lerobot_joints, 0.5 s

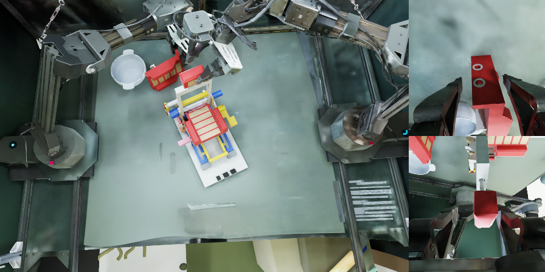R joints -26 8 -12 34 64 -53, 111 30 297, -26 65 -71, -93 -37 1, 49. L joints 37 38 -26 1 86 6, 290 83 67, -8 13 -99, -87 -49 1, 55. Camera -204 20 861, 26 -1 -97, -6 -100 -1
{"right_j1.pos": -25.6, "right_j2.pos": 7.8, "right_j3.pos": -11.8, "right_j4.pos": 34.0, "right_j5.pos": 63.8, "right_j6.pos": -52.9, "right_grip.pos": 79, "left_j1.pos": 36.7, "left_j2.pos": 38.4, "left_j3.pos": -26.3, "left_j4.pos": 0.9, "left_j5.pos": 86.0, "left_j6.pos": 6.2, "left_grip.pos": 88}

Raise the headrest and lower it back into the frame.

{"right_j1.pos": -24.2, "right_j2.pos": 8.6, "right_j3.pos": -12.1, "right_j4.pos": 35.0, "right_j5.pos": 62.8, "right_j6.pos": -52.9, "right_grip.pos": 80, "left_j1.pos": 36.3, "left_j2.pos": 40.3, "left_j3.pos": -26.8, "left_j4.pos": 1.3, "left_j5.pos": 86.2, "left_j6.pos": 5.7, "left_grip.pos": 89}
